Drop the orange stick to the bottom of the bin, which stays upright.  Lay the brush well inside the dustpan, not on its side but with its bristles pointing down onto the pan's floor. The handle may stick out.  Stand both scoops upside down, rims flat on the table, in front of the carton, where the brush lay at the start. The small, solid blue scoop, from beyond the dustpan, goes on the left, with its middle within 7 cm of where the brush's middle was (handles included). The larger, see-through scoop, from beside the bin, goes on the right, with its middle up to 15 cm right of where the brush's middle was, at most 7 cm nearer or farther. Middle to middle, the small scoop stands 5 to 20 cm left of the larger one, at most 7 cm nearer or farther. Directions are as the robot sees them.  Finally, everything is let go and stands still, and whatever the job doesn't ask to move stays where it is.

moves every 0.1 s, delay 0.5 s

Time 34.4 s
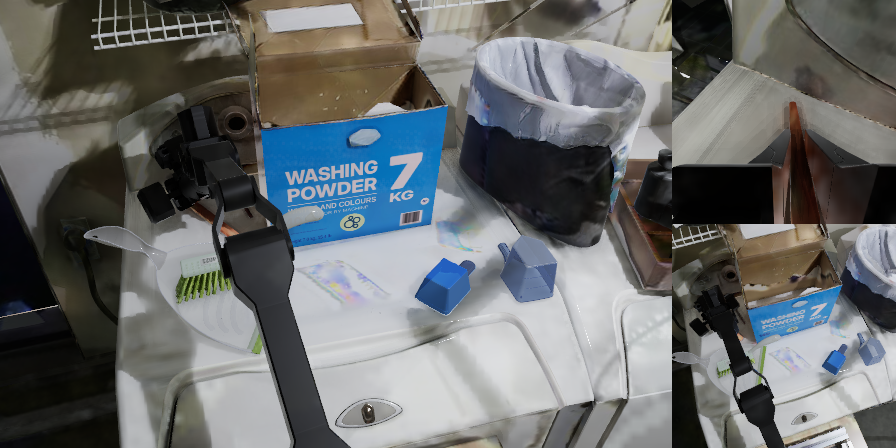C541 R426670468452567556575500566009

hold
hold
R500490499501499499492
R501481499503498499492
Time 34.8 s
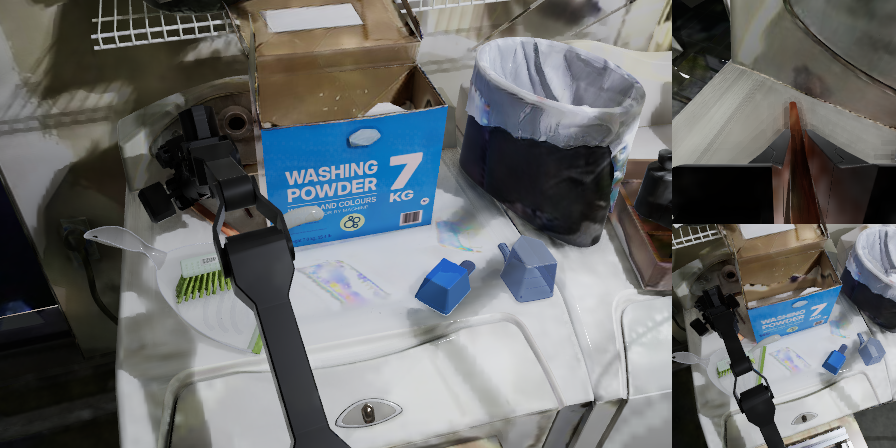C541 R426670468452567556575499566009

R495459492507494497492
R491441486510491495492
R485433477511490493492
R483434471511490492492
R484437467511490491492
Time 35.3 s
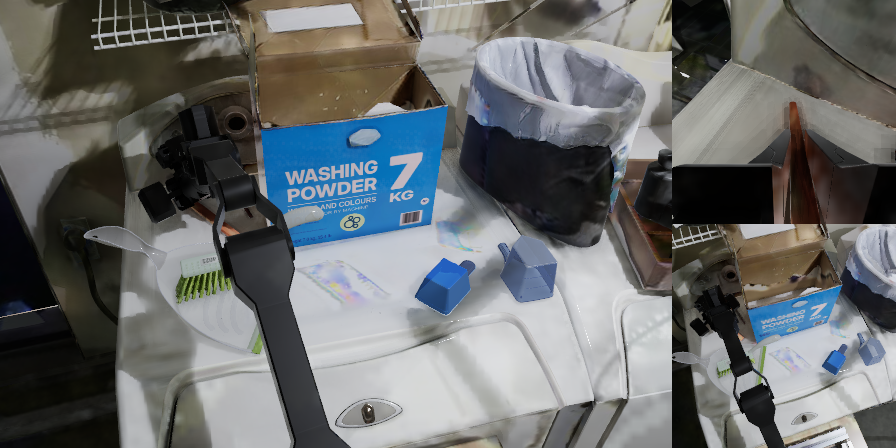C541 R426669468452568556575499566009

R486437466511491491492
R494436466511493492492
R500435466512494493492
R512436469513497496492
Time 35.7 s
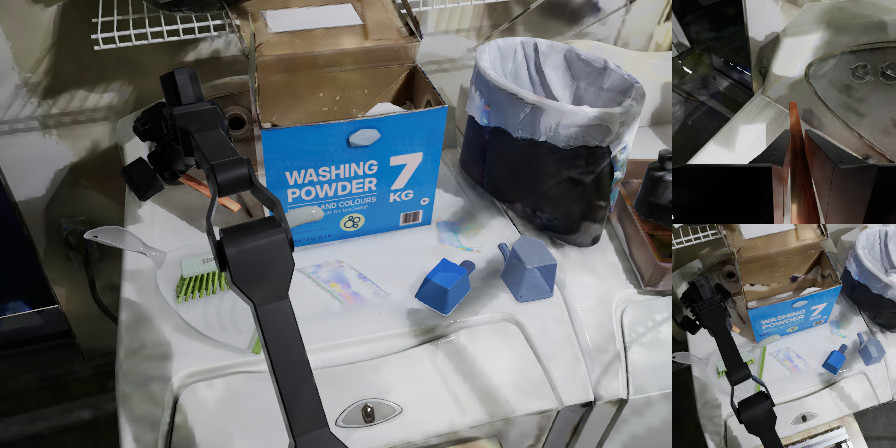C541 R422647462450565558566485573009

R523439470514500498492
R539447476514506502492
R549452481514509505492
R558459487514512508492
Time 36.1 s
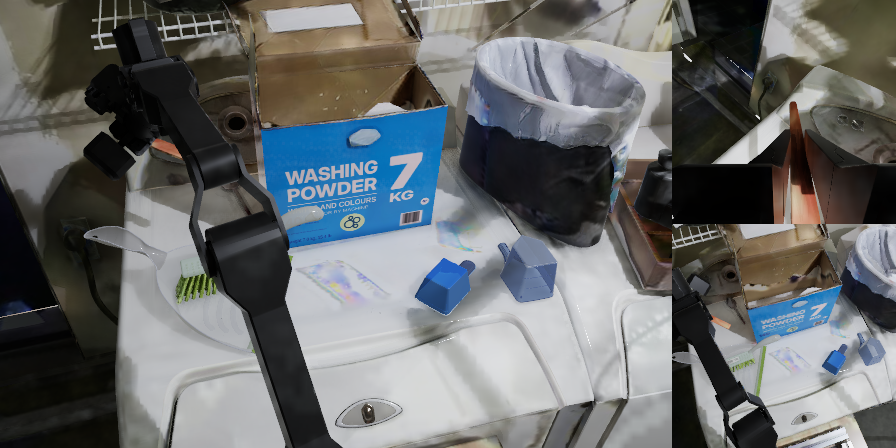C541 R418622448451562561554467577009

R562466490513513509492
R565471494513515510492
R567473496514516510492
R567475499514516510492
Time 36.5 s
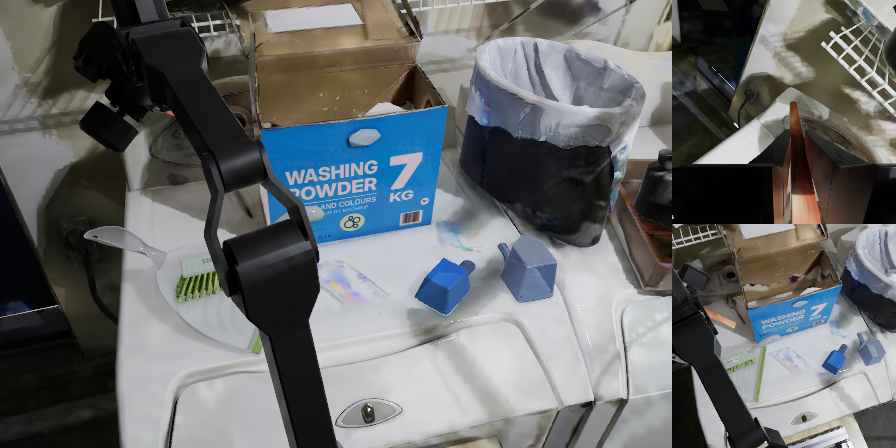C541 R428599438453550573555452568009

R569477500514516510492
R568478502515516509492
R568479503515516508492
R568478504516516507492
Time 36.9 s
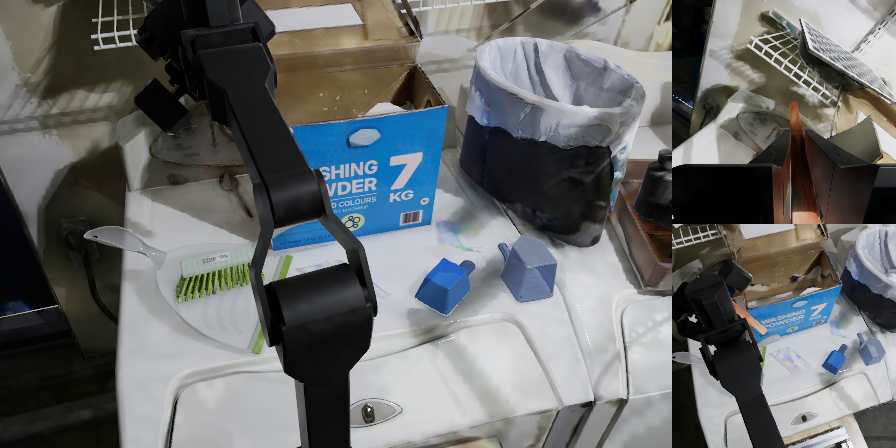C541 R454586435464530588573450547009

R568479506516515506492
R568478508516515504492
R567478510516514502492
R566476512516513500492
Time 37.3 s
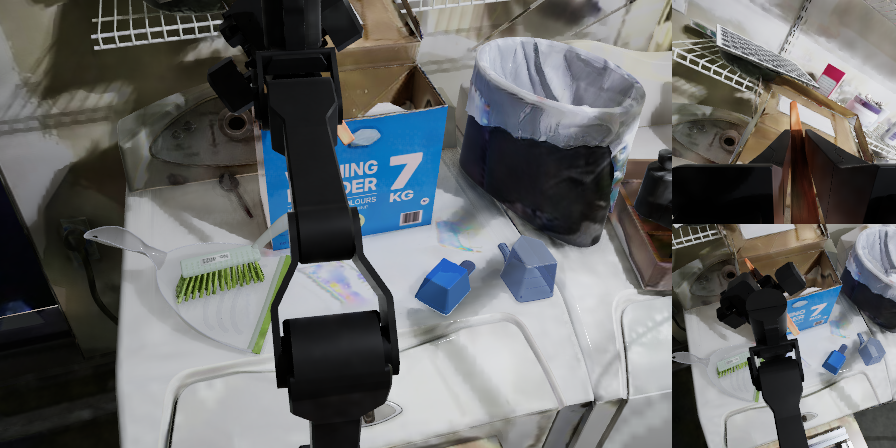C541 R482577436484508598587454518009

R565474513516512499492
R564474515516511498492
R563475516516510497492
R563475516517509495492
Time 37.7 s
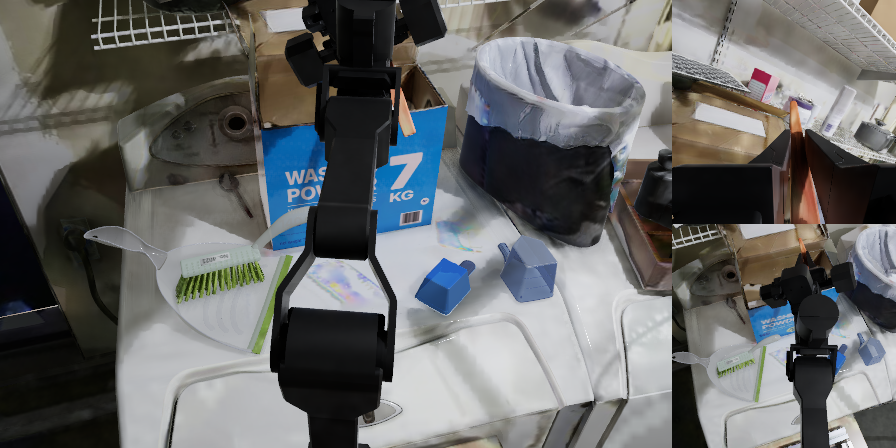C541 R510569439505486599591459489009

R564476517517509495492
R564481515518507495492
R564486512518506496492
R556505509515503499492
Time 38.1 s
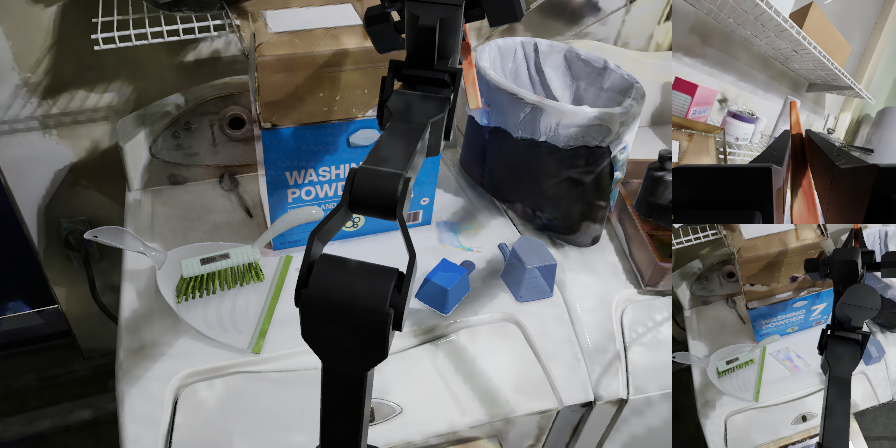C541 R540559446523463590586464463009

R547521508510501502492
R534540511502500507492
R526549513496501509492
R514540512495501507492
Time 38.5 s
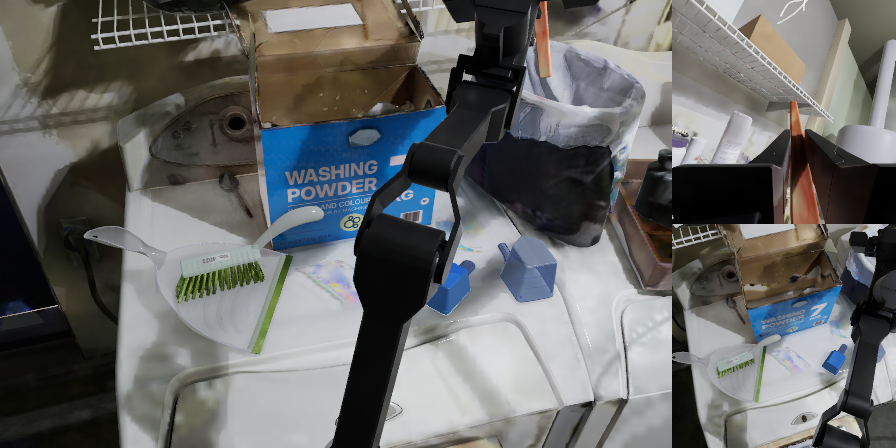C541 R567553453529441576578469446009

R508526509496500505492
R502508503
hold
R499497499
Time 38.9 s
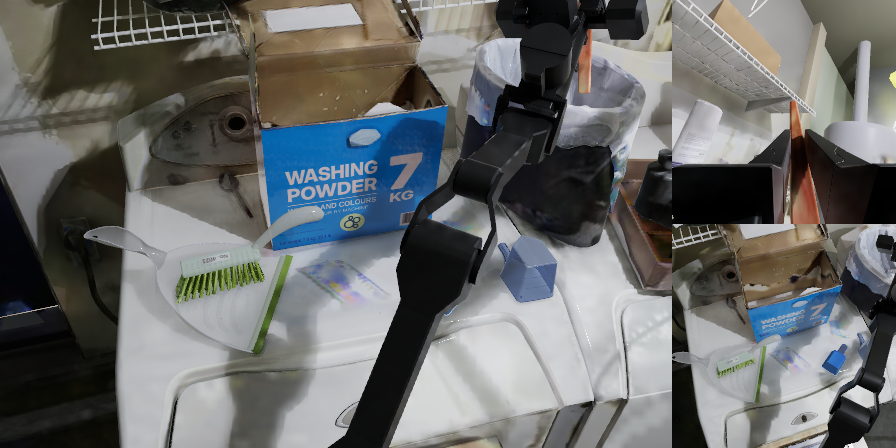C541 R582565456534439572579478443009

R499497498
R499497499
R499498499
R500498499
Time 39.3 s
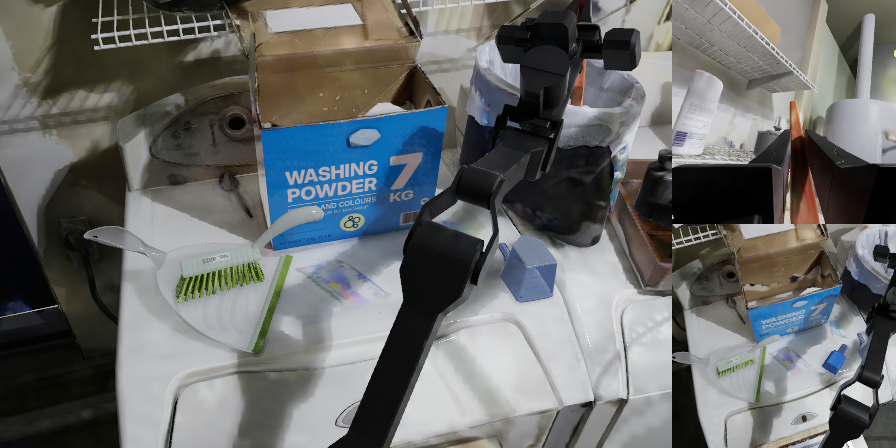C541 R585576460538445574580480444009

hold
hold
R500499499500500500528
R500500500500500500528
R500500500500500500524
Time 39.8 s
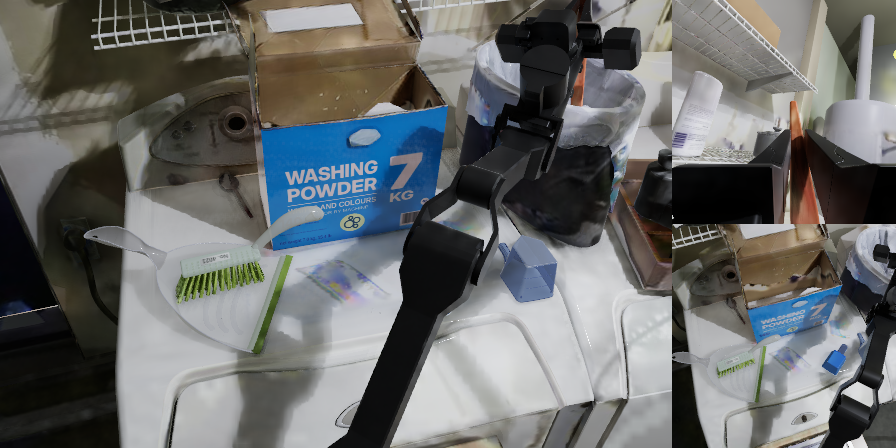C541 R585575459538445574580480444009

hold
hold
hold
hold
hold
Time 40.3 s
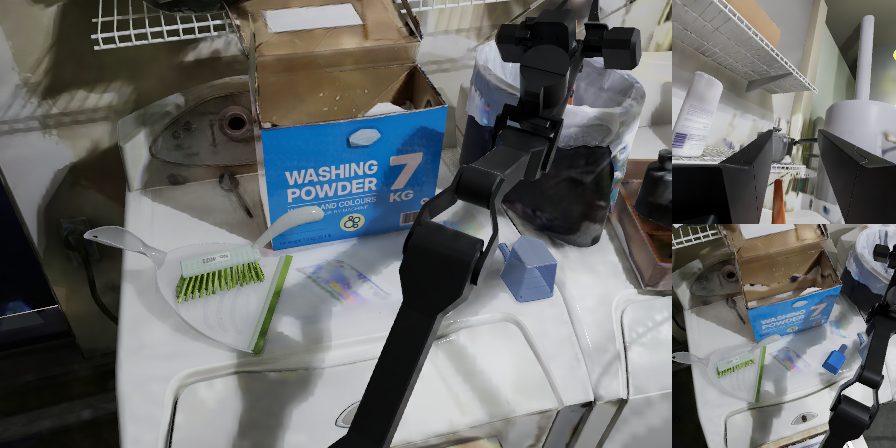C541 R585575459538445574580480444038

R496498494
R493498488
R484494473
R477491462
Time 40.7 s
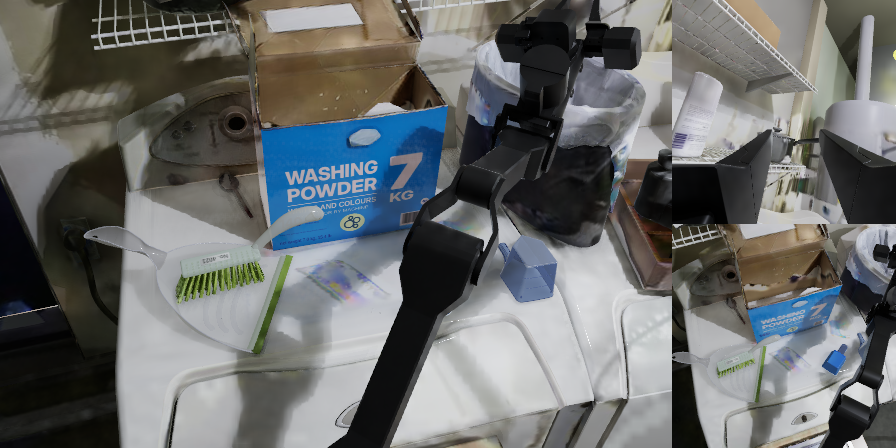C541 R585575459538445574580480444036

R474489456
R473490457
R480493469
R488496479
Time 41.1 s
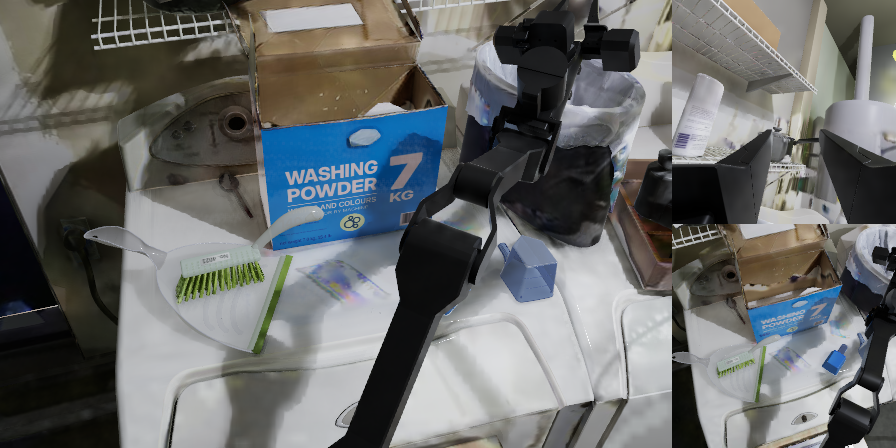C541 R582574454539445574580480444036

R496498491
R499499497
hold
hold
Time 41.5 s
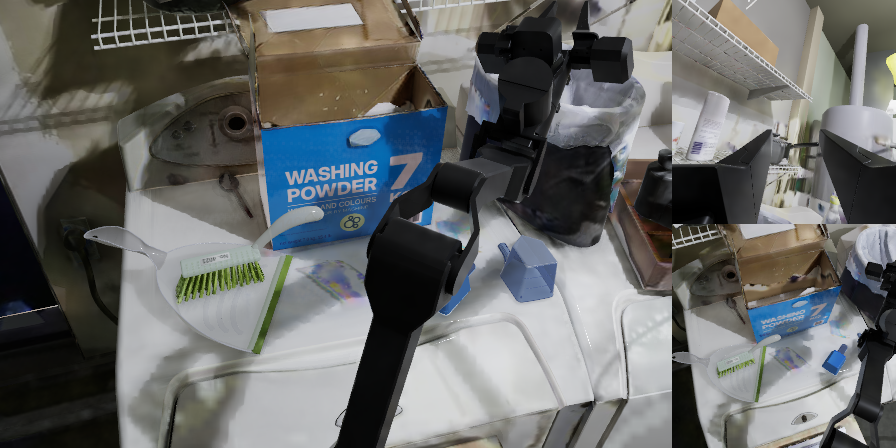C541 R573570439538445574580480443036

hold
hold
hold
hold
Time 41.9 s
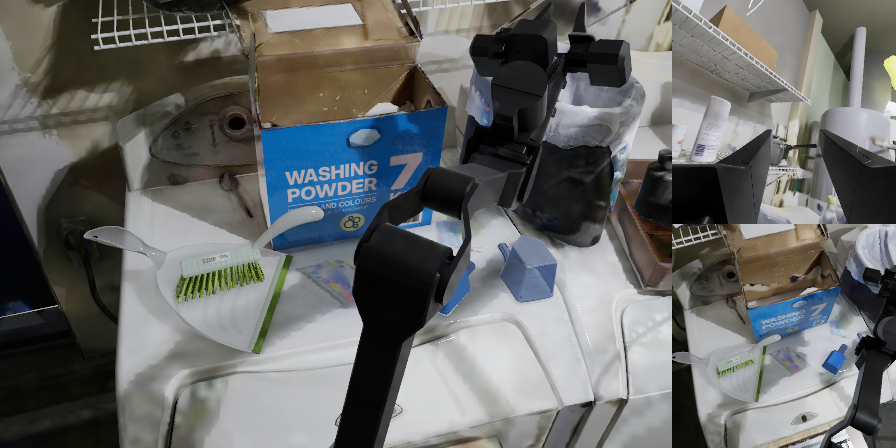C541 R571569436538444574580480443036

hold
hold
hold
hold
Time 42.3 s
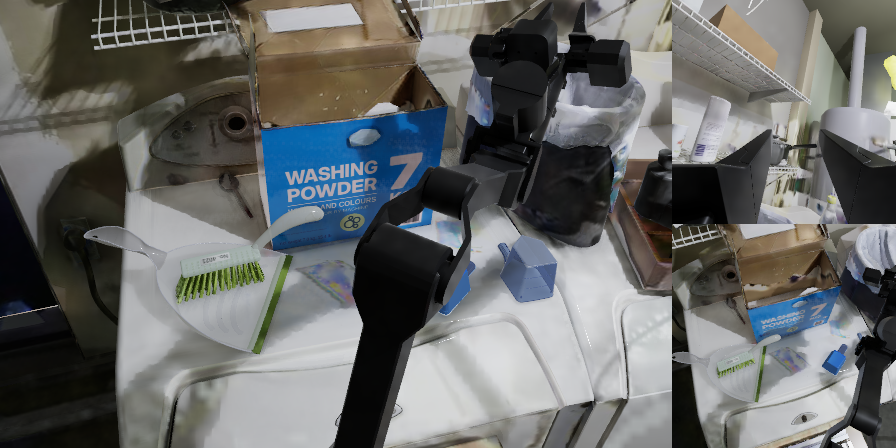C541 R571569435538445574580480443036

hold
hold
hold
hold
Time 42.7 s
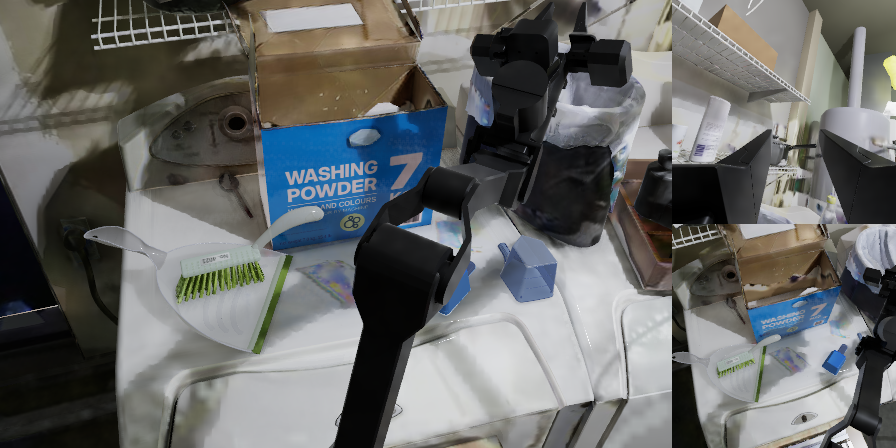C541 R571569435538444574580480443036

done
